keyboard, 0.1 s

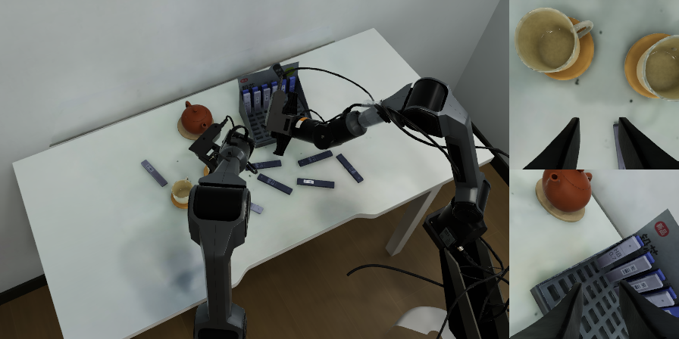R 38 1023 815, -62 50 61, 23 -62 75, 31. L -92 1052 627, -27 95 13, 56 5 82, 30. Camera 1123, 0 84 54, 100 0 0

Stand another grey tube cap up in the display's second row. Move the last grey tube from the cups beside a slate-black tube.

R> a2 f1 s6 i2 q3 l2 L> a6 r2 w2
